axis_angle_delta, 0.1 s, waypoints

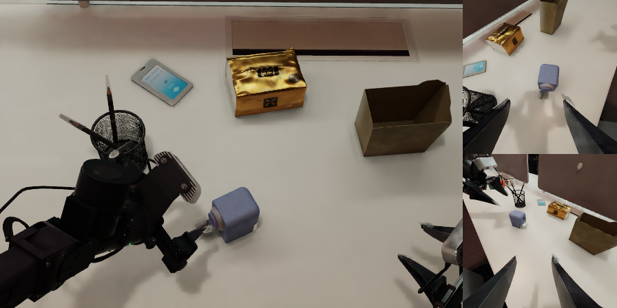R 306 -266 159, 59 71 -39, 79 -62 6, 53. L 353 70 127, 52 -57 -64, -76 -65 -4, 88. Camera 27 4 866, 50 0 -87, 5 -100 3

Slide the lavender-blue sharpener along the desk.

right position: 1.4 2.1 0.7; rotation: -0.14 0.19 0.97 23.0; gripper: 4.0
left position: 0.9 -3.8 -1.1; rotation: 0.29 0.55 -0.79 12.0
